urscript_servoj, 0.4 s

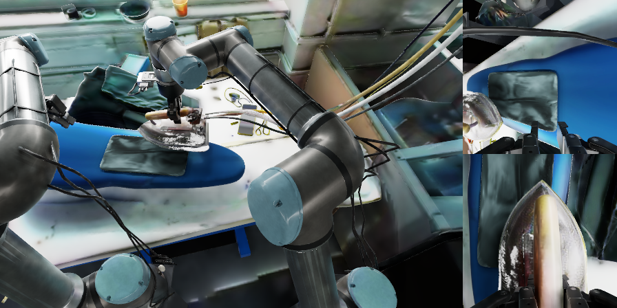R joints 128 -58 57 -88 -90 124, 482 236 270, -1 0 -100, 100 6 -1, 30. L joints 121 -77 82 -74 -119 38, 422 566 290, -2 -58 -82, 1 82 -58, 26. Camera -126 40 972, 56 2 -83, 5 -100 1
servoj([2.2270, -1.0162, 0.9948, -1.5367, -1.5665, 2.1727]) # right
rq_move(167) # right
servoj([2.1173, -1.3401, 1.4366, -1.2974, -2.0775, 0.6634]) # left
rq_move(180) # left

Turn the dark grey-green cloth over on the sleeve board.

servoj([1.9863, -1.1992, 1.2661, -1.6267, -1.5727, 1.8169]) # right
rq_move(254) # right
